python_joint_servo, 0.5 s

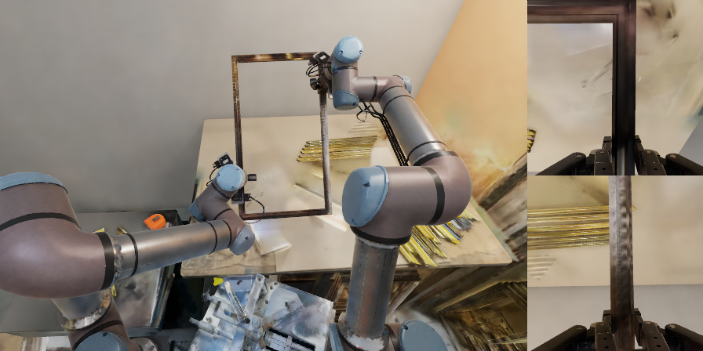R joints 88 -60 59 -129 -88 -1, 857 -280 409, 64 0 -76, 1 100 0, 27. L joints 38 -75 114 -157 -60 -44, 588 70 184, 65 -1 -76, 0 100 -1, 27. Camera -64 -16 940, 66 -1 -75, -3 -100 -2
right.servo_j([1.532, -1.046, 1.037, -2.249, -1.543, -0.011])
right.gripper.move(0.027)
left.servo_j([0.669, -1.308, 1.989, -2.734, -1.042, -0.764])
left.gripper.move(0.027)

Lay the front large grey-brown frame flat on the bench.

right.servo_j([1.550, -1.018, 1.043, -2.205, -1.555, 0.003])
right.gripper.move(0.000)
left.servo_j([0.679, -1.351, 2.030, -2.665, -1.108, -0.786])
left.gripper.move(0.000)
